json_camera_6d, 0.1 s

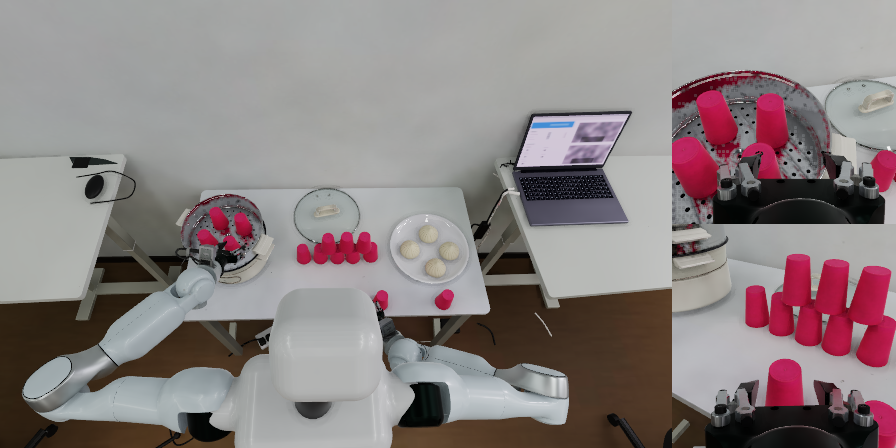R 75 276 1347, -43 -36 83, 86 -43 26, 61. L -342 70 1297, 12 -32 94, 99 13 -8, 61. Camera 1414, -1 -51 -86
{"right": {"position": [0.075, 0.276, 1.347], "rotation": [-0.267, -0.828, -0.494, 0.865, -0.432, 0.256], "gripper": 0.061}, "left": {"position": [-0.342, 0.070, 1.297], "rotation": [0.099, -0.939, -0.330, 0.988, 0.133, -0.084], "gripper": 0.061}}

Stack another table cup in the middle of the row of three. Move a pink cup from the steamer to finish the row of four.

{"right": {"position": [0.075, 0.275, 1.346], "rotation": [-0.268, -0.827, -0.495, 0.864, -0.433, 0.256], "gripper": 0.062}, "left": {"position": [-0.383, 0.075, 1.295], "rotation": [0.073, -0.946, -0.315, 0.995, 0.092, -0.046], "gripper": 0.062}}
